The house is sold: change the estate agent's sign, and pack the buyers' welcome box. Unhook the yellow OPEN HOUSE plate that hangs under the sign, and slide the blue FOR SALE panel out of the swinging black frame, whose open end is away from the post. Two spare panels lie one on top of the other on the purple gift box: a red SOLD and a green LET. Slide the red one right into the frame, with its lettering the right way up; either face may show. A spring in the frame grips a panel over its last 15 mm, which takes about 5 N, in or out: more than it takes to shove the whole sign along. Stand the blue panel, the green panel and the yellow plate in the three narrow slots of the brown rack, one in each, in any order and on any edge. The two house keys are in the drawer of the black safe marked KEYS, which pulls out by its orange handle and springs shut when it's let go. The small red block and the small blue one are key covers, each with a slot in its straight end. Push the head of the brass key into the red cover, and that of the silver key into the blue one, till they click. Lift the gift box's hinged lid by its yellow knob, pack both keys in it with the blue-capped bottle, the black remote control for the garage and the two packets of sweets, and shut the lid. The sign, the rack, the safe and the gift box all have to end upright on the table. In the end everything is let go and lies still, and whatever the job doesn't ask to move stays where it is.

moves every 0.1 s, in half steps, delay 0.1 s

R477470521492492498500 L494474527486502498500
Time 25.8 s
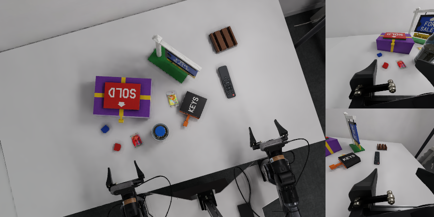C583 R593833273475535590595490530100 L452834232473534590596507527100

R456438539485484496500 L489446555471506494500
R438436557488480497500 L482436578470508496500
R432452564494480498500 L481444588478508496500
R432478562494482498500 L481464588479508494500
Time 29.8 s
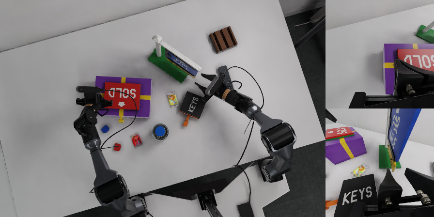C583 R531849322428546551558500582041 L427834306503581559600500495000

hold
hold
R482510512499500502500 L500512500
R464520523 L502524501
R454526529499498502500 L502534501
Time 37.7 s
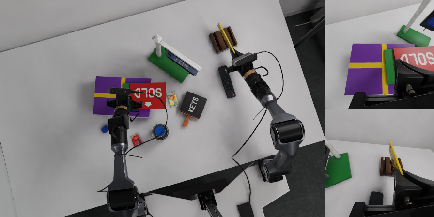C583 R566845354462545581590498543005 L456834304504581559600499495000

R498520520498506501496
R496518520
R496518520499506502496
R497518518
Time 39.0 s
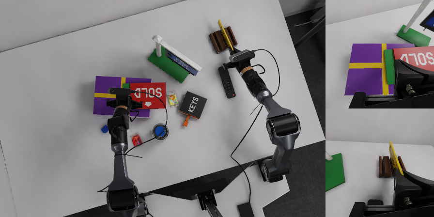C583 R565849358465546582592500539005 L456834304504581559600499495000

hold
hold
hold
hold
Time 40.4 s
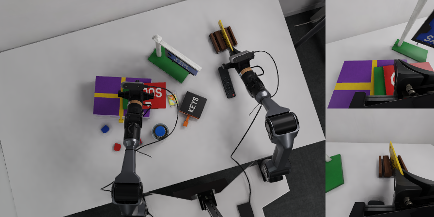C583 R565851358466544583593501537005 L468832318501563577600506494000

R500530492 L546496550528514497500
R502536492 L545492552528518496540
R500544494 L545486561531524492540
R500536494 L547480568534532489528
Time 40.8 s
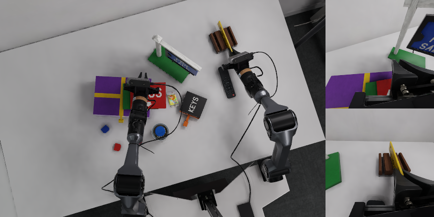C583 R565856358466544583593501537005 L474832328508551586599506487032

R500524492 L546482565533538486508
R500510492 L536480558529540485500
R500506494 L529480550525538484500
R500508494 L523486529516528488500
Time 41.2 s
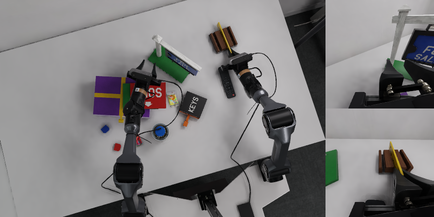C583 R565858357466544583593501537005 L480830338528535589595504469039

R502508492 L519486522513528489500
R502506494 L515484521513528489500
R501504496 L517484521513528489500
L513492512509520492500
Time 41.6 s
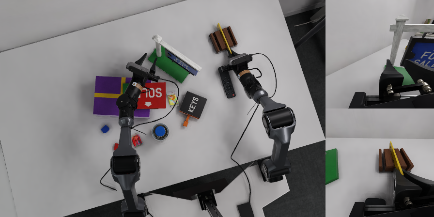C583 R565858357466545583593501537005 L481827343542526587590502456039

L512492508506518493500
L512492508506518493500
L514488510507520491500
L514488510509520492500
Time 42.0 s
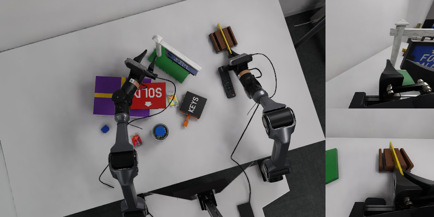C583 R565859357466545583593501537005 L482826345550522584586501449039

L512490510507520491500
L510494503504514495500
L509498498501508496500
L507500496
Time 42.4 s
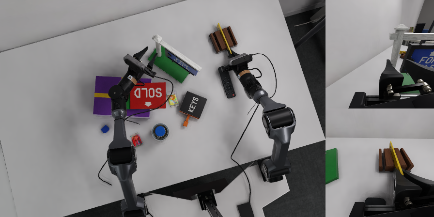C583 R565859357466545583593501537005 L482825347555518581582501443039

L507500498
L507500498
L507500498
L507500498
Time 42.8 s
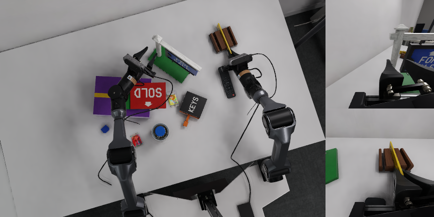C583 R565859357466545583593501537005 L482825347556518581582500443039

L504500499
hold
hold
hold
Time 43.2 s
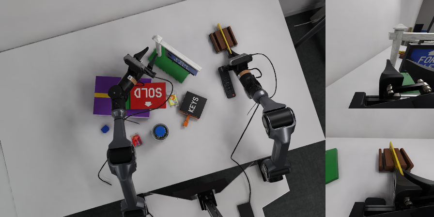C583 R565859357466545583593501537005 L482825347557518580582500442039

hold
R500500500500500500516
R500500500500500500516
R500500500500500500511
hold
